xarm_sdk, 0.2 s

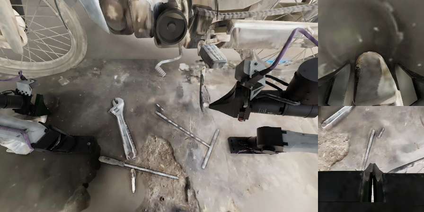R 87 -158 234, 31 84 -44, 94 -35 0, 0. L 163 602 18, 42 -13 -90, -26 -97 2, 78. Camera -82 12 568, 45 0 -90, 1 -100 1
right.set_servo_cartesian([86.7, -158.2, 234.2, 180.0, -63.7, 69.5])
right.set_gripper_position(0)
left.set_servo_cartesian([163.1, 601.7, 17.7, 178.8, -25.9, -14.6])
left.set_gripper_position(763)

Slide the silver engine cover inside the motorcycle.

right.set_servo_cartesian([86.8, -158.2, 234.4, 180.0, -63.7, 69.5])
left.set_servo_cartesian([162.2, 604.8, 14.6, 179.8, -25.1, -14.5])
left.set_gripper_position(683)
